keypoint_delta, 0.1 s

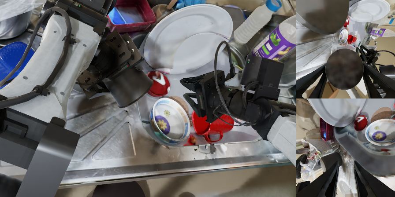R 349 579 420, -37 72 59, 53 68 -51, 37. L 172 531 375, 69 70 21, 58 -70 41, 77. Camera 695, 34 79 50, 92 -40 0

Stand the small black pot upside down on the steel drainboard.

R493549552551571447563528437 L489492449425563523449489576
